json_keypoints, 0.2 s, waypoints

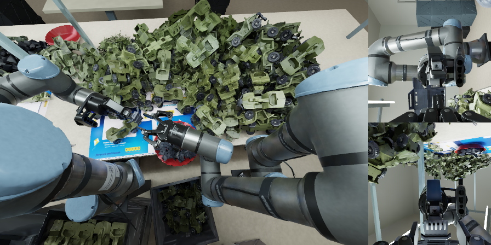R 260 135 309, 42 91 -6, -91 42 1, 52. L 277 169 313, -42 -91 0, 0 0 -100, 2. Camera 70 2 759, 37 -4 -93, -6 -100 2
{"right": {"points": [209.6, 25.6, 315.6, 292.2, 119.5, 308.2, 227.0, 149.5, 309.0]}, "left": {"points": [327.6, 277.7, 313.6, 277.3, 168.8, 302.3, 277.3, 168.7, 324.1]}}

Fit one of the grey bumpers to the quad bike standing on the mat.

{"right": {"points": [214.0, 32.6, 315.5, 295.0, 127.1, 307.5, 233.0, 155.7, 308.1]}, "left": {"points": [328.1, 277.7, 314.2, 277.5, 169.0, 303.2, 277.4, 168.8, 323.2]}}
